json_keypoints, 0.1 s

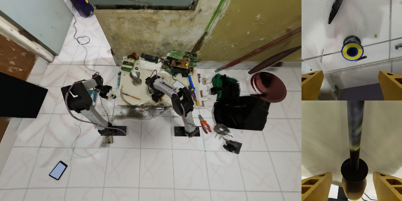R 282 -83 200, -23 -26 -94, 74 -67 0, 55. L 355 430 123, -1 -1 -100, 97 -26 -1, 74. Camera 64 -6 943, 26 0 -97, 1 -100 0
{"right": {"points": [310.0, -51.9, 312.7, 254.4, -57.8, 200.1, 310.1, -108.1, 200.3]}, "left": {"points": [356.7, 430.3, 243.4, 400.6, 417.5, 123.0, 310.1, 441.6, 123.9]}}

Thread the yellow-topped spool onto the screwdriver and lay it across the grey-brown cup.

{"right": {"points": [293.4, -72.0, 335.2, 253.7, -60.4, 216.3, 310.0, -111.4, 216.8]}, "left": {"points": [356.7, 430.2, 243.5, 401.2, 417.3, 123.1, 309.7, 441.7, 123.9]}}
